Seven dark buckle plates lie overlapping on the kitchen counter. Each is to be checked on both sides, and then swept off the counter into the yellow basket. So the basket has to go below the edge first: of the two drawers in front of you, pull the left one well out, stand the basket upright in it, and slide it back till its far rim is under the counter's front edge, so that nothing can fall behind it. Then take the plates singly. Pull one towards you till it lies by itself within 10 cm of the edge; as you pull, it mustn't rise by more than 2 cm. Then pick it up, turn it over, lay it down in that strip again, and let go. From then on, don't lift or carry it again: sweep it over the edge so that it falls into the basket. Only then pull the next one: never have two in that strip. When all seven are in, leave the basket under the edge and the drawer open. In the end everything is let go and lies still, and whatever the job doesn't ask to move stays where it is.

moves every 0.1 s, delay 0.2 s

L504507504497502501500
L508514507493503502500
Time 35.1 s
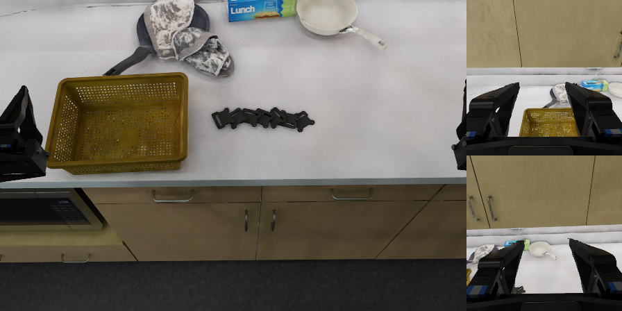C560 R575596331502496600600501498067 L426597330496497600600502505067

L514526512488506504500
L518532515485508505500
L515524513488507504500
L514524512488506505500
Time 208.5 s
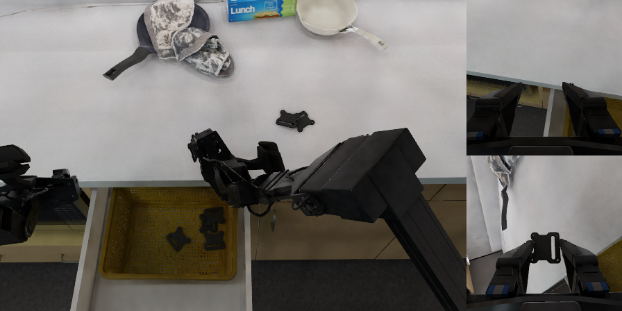C560 R476695369461553575519584450039 L404685347487562578599499517059

R502509496475532546490
R502510494474532546490
R501512493474531546490
R500519492484521534490
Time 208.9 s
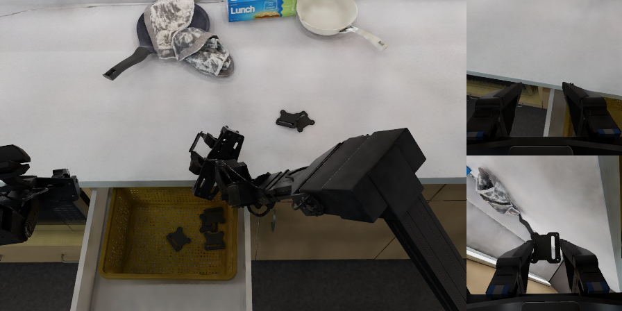C560 R476694370461552576446553435039 L404685347487562578599499517059

R499526491494511521490
R499533491500506514490
R498534492502505514490
R498532493502504512490
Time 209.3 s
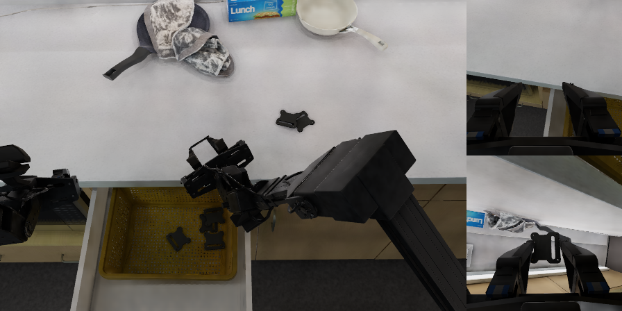C560 R477697370459548578416513448039 L404685347487562578599499517059

R497531493501503510490
R498526494500501505490
R499524493
R498518493499499499523
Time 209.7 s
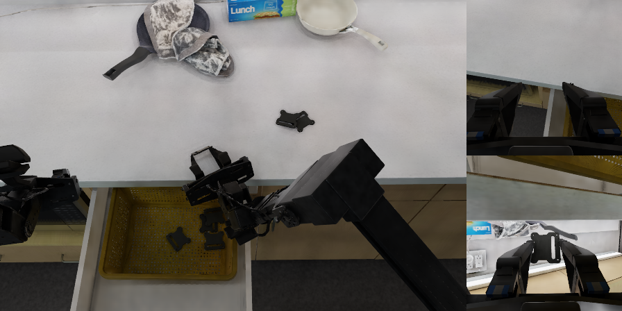C560 R477704369458539582411501454039 L404685347487562578599499517059

R499515494499499499523
R498512494499499499516
R498511494
R498511494
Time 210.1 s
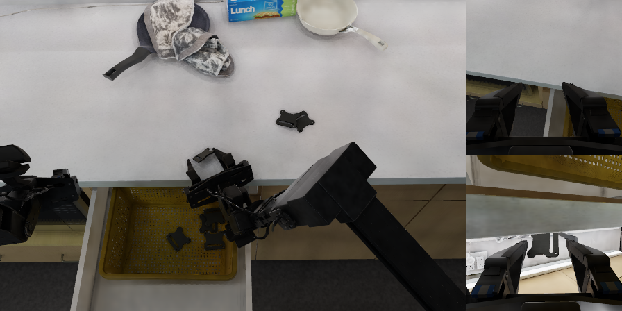C560 R477707369457538582411500454059 L404685347487562578599499517059

R499511493
R500509495
R502499491
R505490488
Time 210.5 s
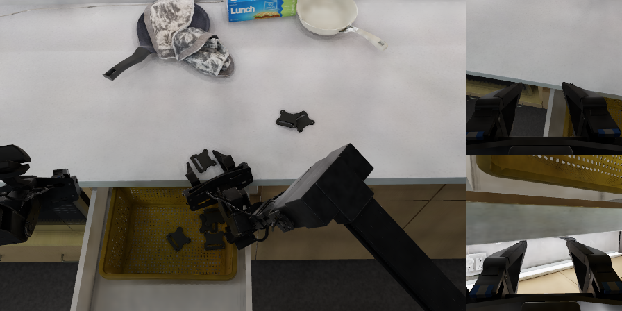C560 R477708368457539581412500453059 L404685347487562578599499517059

R506483489499497494500
R503474494499495491500
R501473497498494487500
R502475499498494485500
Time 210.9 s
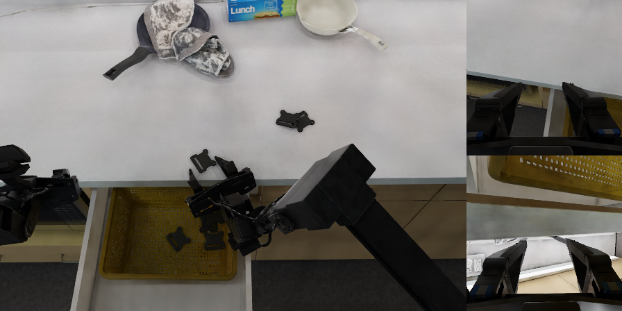C560 R478708364457543580413504451059 L404685347487562578599499517059

R503478500498495487500
R504481500498496489500
R504487501508486475500
R503491502518475461500
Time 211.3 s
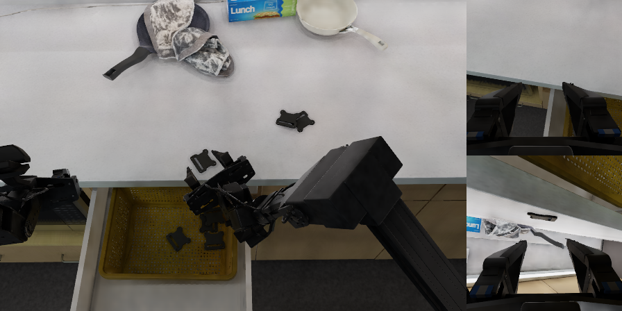C560 R478701363459551575419517444059 L404685347487562578599499517059

R504493503523469454500
R504492503524467452500
R505493504525467452500
R503492504525466452500
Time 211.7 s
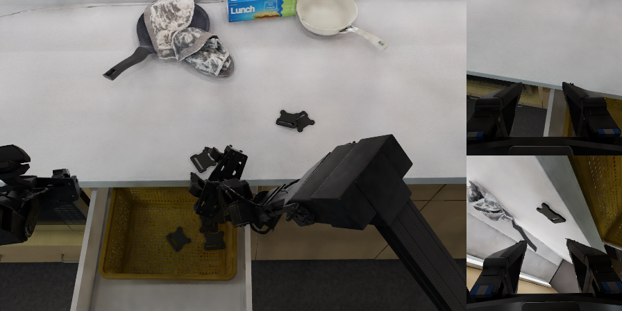C560 R477700362460555574459561433059 L404685347487562578599499517059

R503492504525467452500
R503492504526466452500
R503491504526466453500
R502491504526466452500
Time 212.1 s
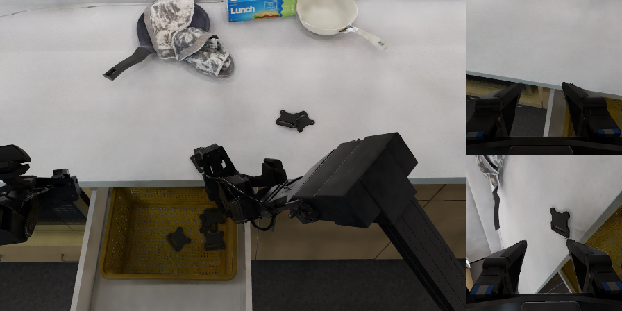C560 R477700362462555574533583455059 L404685347487562578599499517059

R503491505526467452500
R502491505525467453500
R500489505525467453500
R499489505525466454500
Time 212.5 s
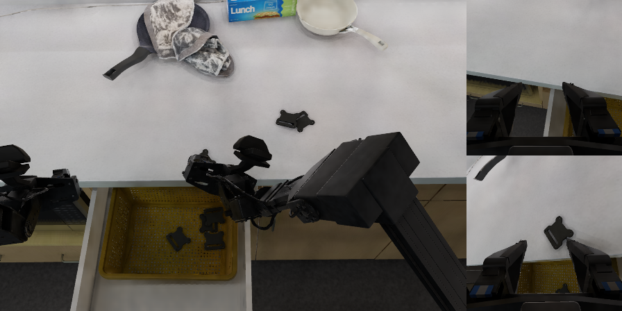C560 R478701362462555575586550507059 L404685347487562578599499517059

R498487506517479472500
R497488505508492490500
R496487505503499500500
R496487504
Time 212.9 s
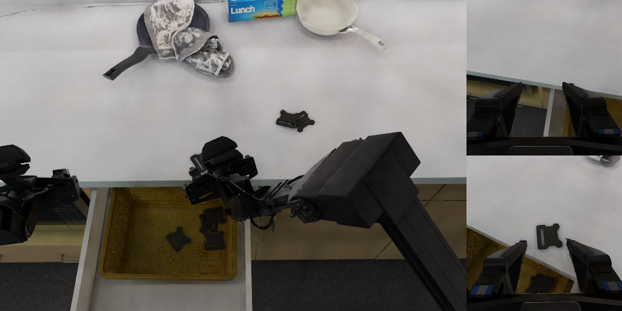C560 R479702362463555575589499545059 L404685347487562578599499517059

R495487504
R495487505
R496490504
R499494503
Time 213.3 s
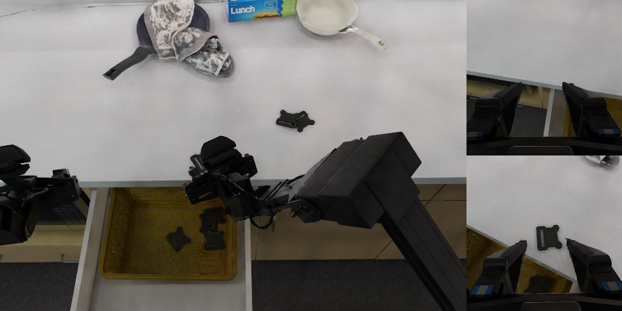C560 R479700363463555575589499545059 L404685347487562578599499517059

R500497501
hold
hold
hold
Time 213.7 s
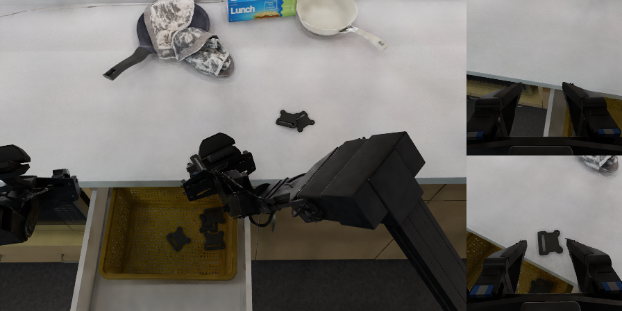C560 R478698363462553576589499545059 L404685347487562578599499517059

hold
R500504507498503499492
R500506514496506498492
R498513525493511498474
R500521532490515497478
R502523525491513498487
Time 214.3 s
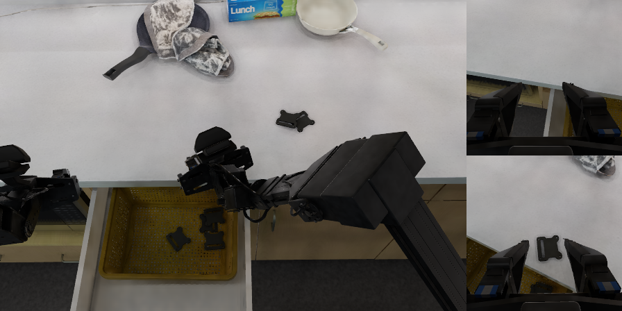C560 R477697367465554576591498542049 L404685347487562578599499517059

R503524526490515500480
R504527530489516499481
R503528523490513500487
R504526513493509502500
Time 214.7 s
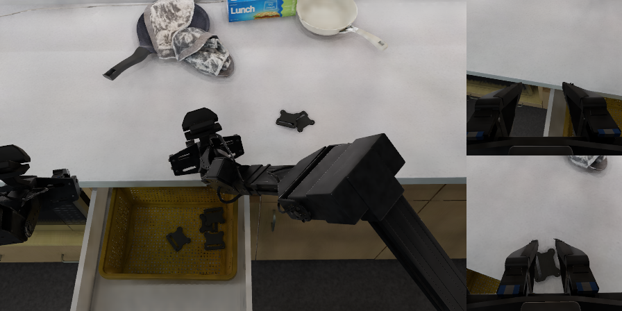C560 R475701377479562576596497529020 L404685347487562578599499517059

R503524504496505502500
R502521500
R503518496
R502514492
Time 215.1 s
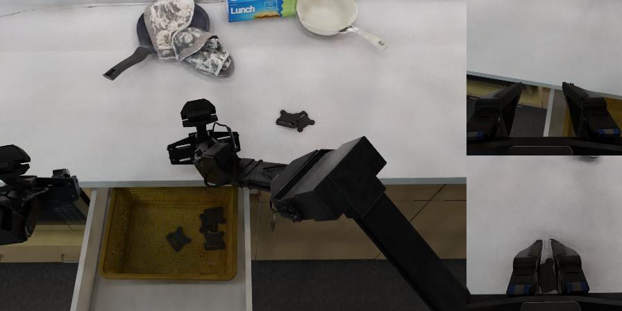C560 R476706382485566574598499520013 L404685347487562578599499517059

R500512483
R498512472
R493509464
R490505461
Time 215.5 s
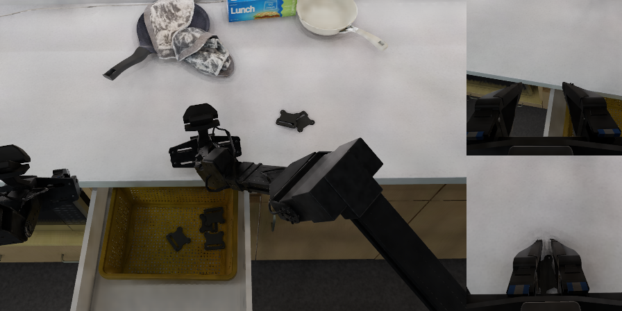C560 R477709380487566574598500518013 L404685347487562578599499517059

R489505460
R490505460
R491506460
R492506461
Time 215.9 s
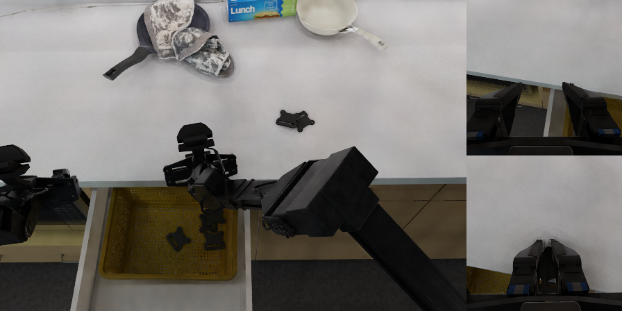C560 R474709369487566574598500518013 L404685347487562578599499517059

R493502464
R494498467
R496490477
R499481490
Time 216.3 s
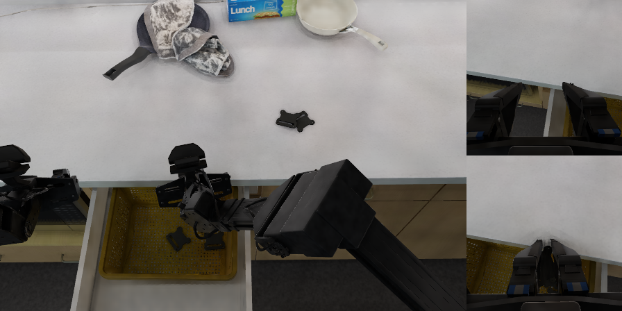C560 R471709357486566573598499519013 L404685347487562578599499517059

R514485506500504499506
R528493516501507498506
R531499518500508498500
R534500522500509499509
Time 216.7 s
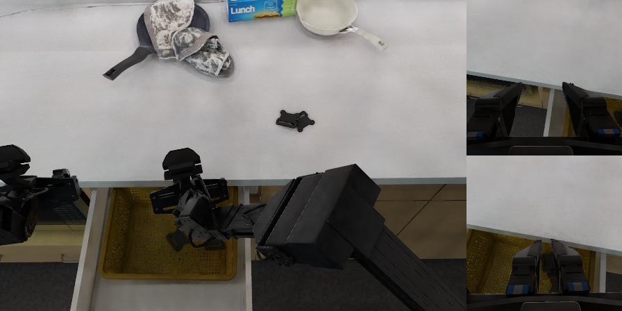C560 R471704354487567574598499518015 L404685347487562578599499517059

R535500522501509499508
R535500522501509499505
R537501522501510498509
R538500523501510498509
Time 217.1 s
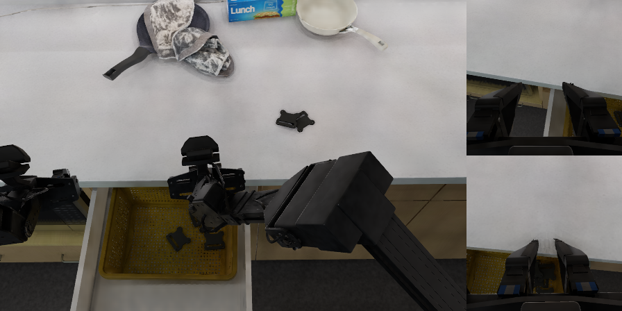C560 R482704361496566575600497508025 L404685347487562578599499517059

R536501521500510498506
R537501522500510499509
R538501522501510498508
R535501521501509499505
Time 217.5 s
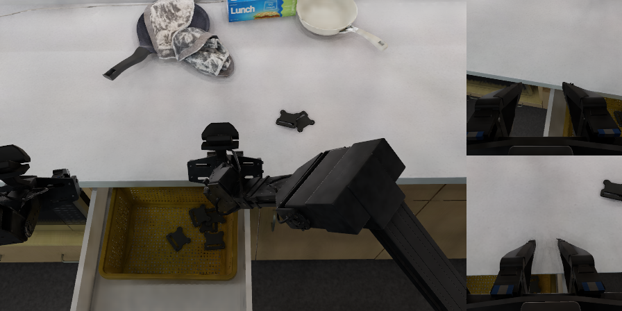C560 R493704369506565576600495497034 L404685347487562578599499517059

R536501522501510499509
R536502523501510499509
R535503523501510498506
R534505520500509498509
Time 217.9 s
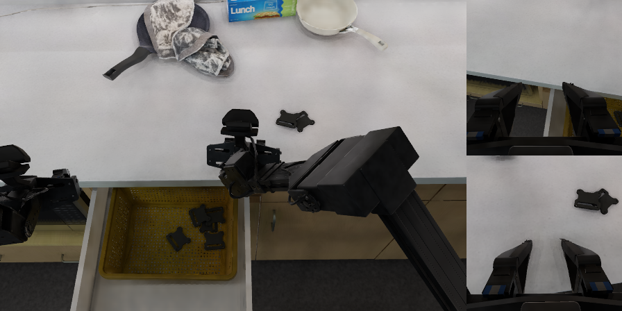C560 R504703376515563576599494486045 L404685347487562578599499517059

R531508516500508498508
R527510513499506498505
R523510511499505498500
R519510508499504498500
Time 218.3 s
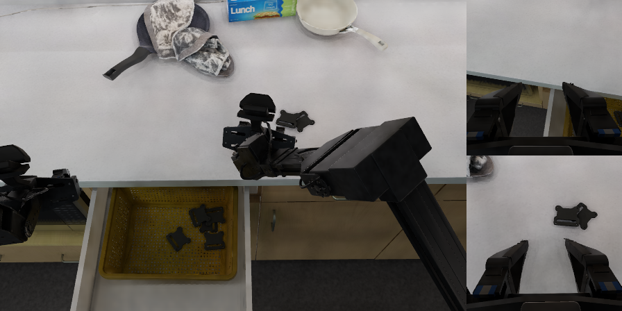C560 R514701384523562575597493476055 L404685347487562578599499517059

R514510504499503499500
R512510503499503499505
R512510503499503499505
R512510503499503499500
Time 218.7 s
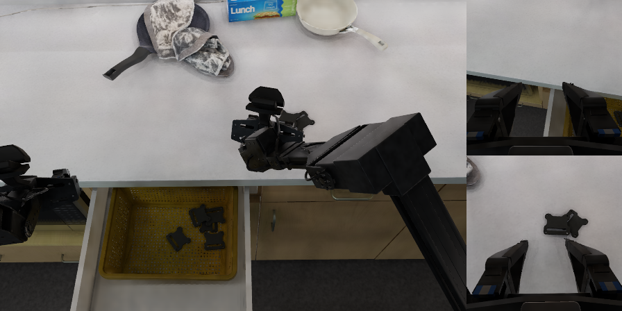C560 R519701387527561574596493471057 L404685347487562578599499517059

R513509504499502499500
R513510504498502499500
R512510503498502498500
R509510502
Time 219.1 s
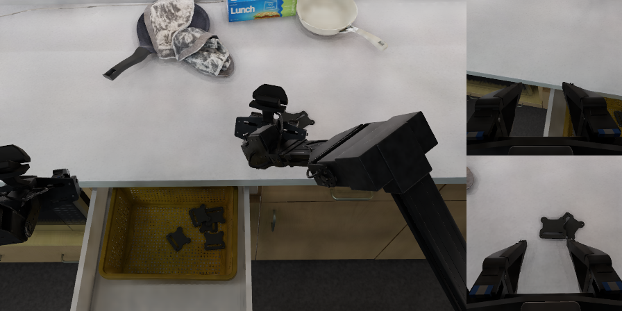C560 R522701388529561574595492469060 L404685347487562578599499517059

R506510500
R505510499
R504510499
R504510499
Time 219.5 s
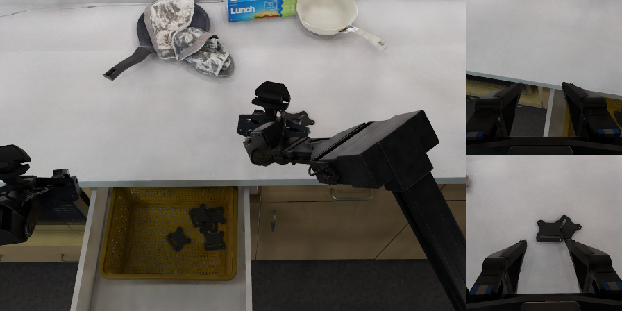C560 R523701390531561573594492468060 L404685347487562578599499517059

R504508499
R502504500
R501502500
hold
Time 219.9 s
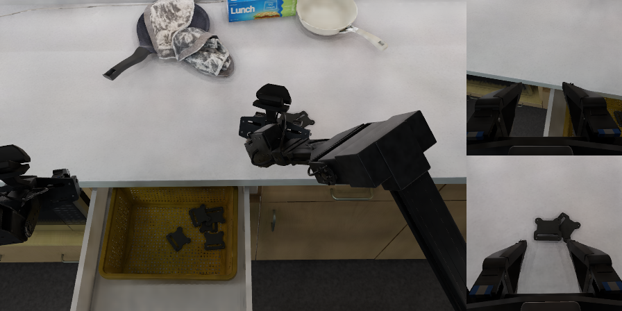C560 R524703389531561573594491467060 L404685347487562578599499517059

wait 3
R506502513498500501500
R512505526496501502500
R516507529496502502500
R515508524498502502500
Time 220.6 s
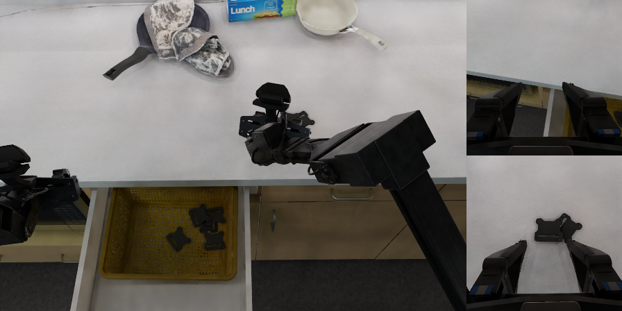C560 R524704391531563572594490469060 L404685347487562578599499517059

R507509516
R501512508
R498512503
R498511500
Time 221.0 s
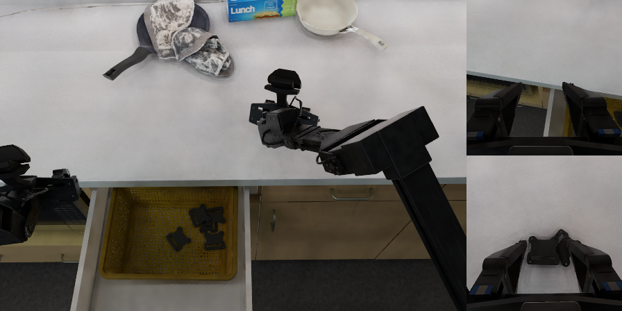C560 R530707399531565569594490467060 L404685347487562578599499517059

R497508500
R498508498
R500508497
R500507496
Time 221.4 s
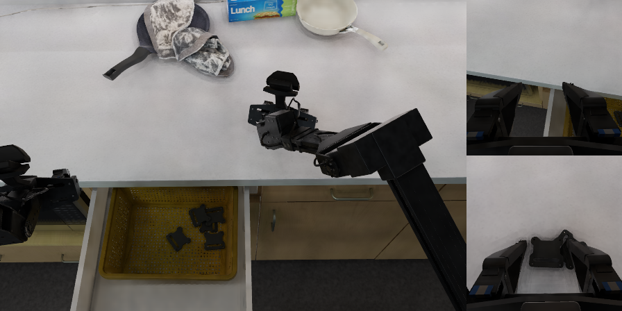C560 R529709400531564570594491467060 L404685347487562578599499517059

R500505496
R500505496498500500471
R500505496498500500471
R500505496499500500482
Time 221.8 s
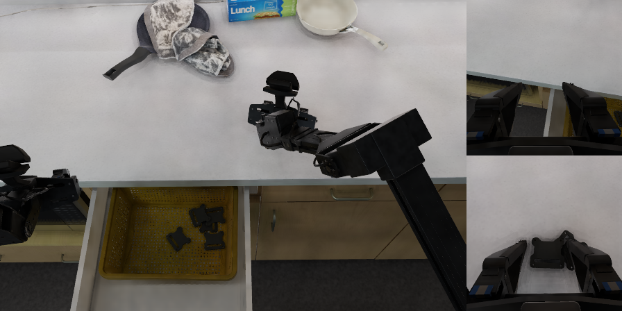C560 R529709401530564570594491467055 L404685347487562578599499517059

R500505496499500500484
R500505496499500500484
R501505496499501500484
R502496498
R503487501
R502487500
R500488500
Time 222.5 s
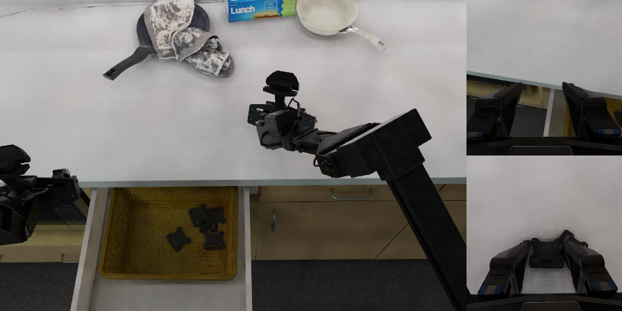C560 R529709400531565570594491467049 L404685347487562578599499517059

R499488502
R498488503
R499489503
R499489503
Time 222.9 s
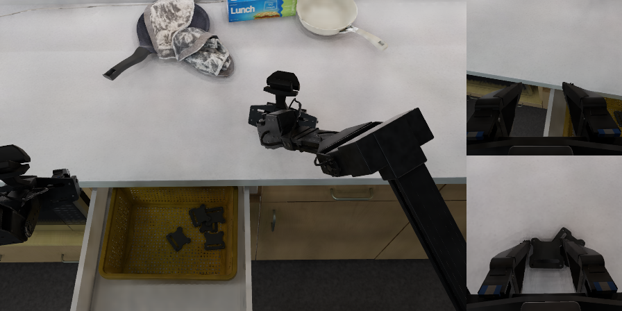C560 R529709399531566569594490467049 L404685347487562578599499517059

R498488504
R498489504
R498489504
R498491504
R500495503
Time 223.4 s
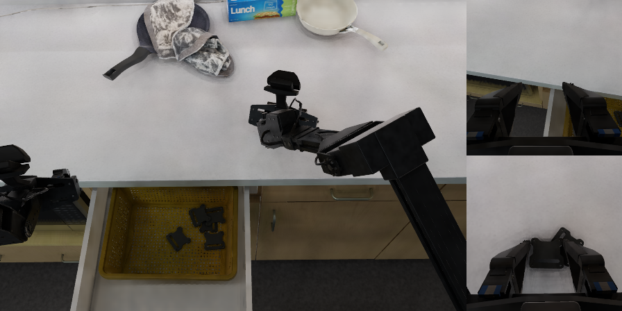C560 R530708399531566569594490467049 L404685347487562578599499517059

R499498502
hold
hold
R494499498500497501490
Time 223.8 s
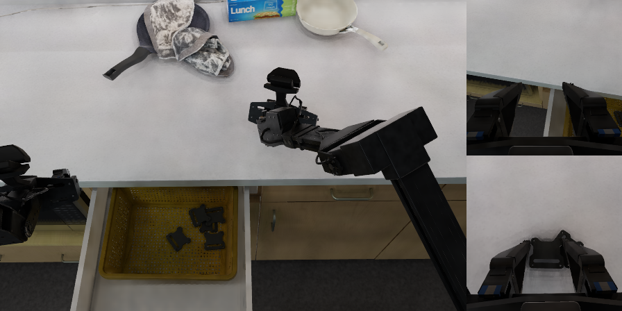C560 R529707400531565569594490467049 L404685347487562578599499517059

R490499495500495501490
R478500487501491501490
R468501481503487502490
R470501483502488502490
R467502481502487501490
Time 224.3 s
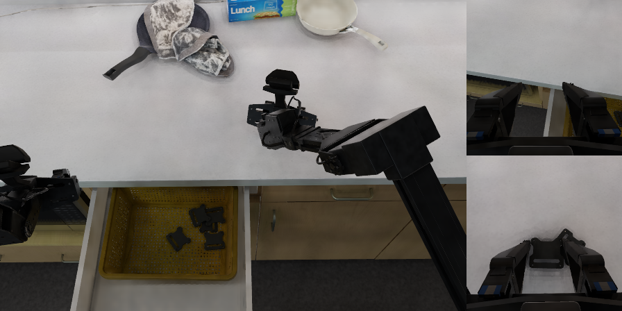C560 R526706398526564572596492472049 L404685347487562578599499517059

R467502480502486501490
R471503481502487501490
R465502479502485501490
R464502478502484501490
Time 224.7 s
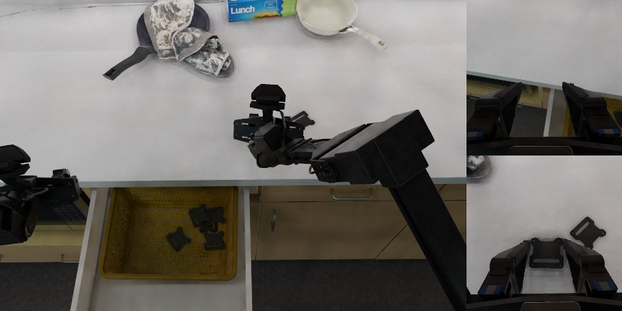C560 R516707392514562577599494487049 L404685347487562578599499517059

R468503480501486501490
R467503479501486501490
R466504478502485502490
R470503480502487502490
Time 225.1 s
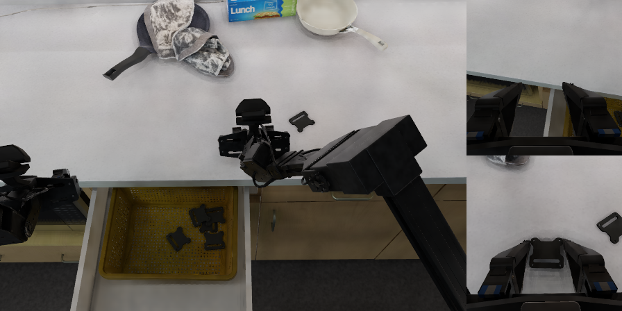C560 R505707386500560580600496504049 L404685347487562578599499517059

R468503479502486501490
R465503477502485501490
R470503480502487501490
R469504479502486501490
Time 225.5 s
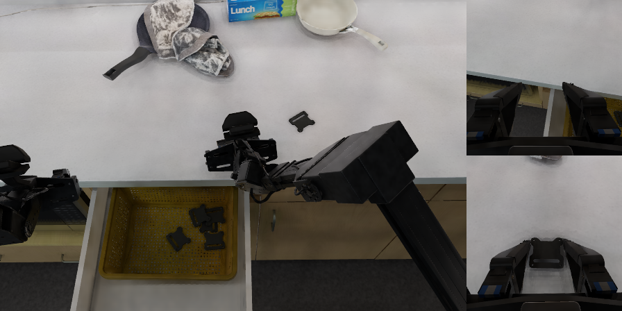C560 R494707379485558580598498520049 L404685347487562578599499517059

R471505480502487501490
R473507480502488500490
R482508484501492500490
R487510485500493500490
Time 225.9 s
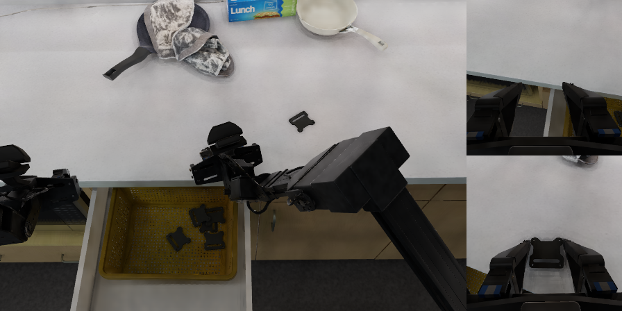C560 R483705374471554579593499535049 L404685347487562578599499517059

R490512486499494500490
R491513486499495499490
R495516488499497499490
R499518491
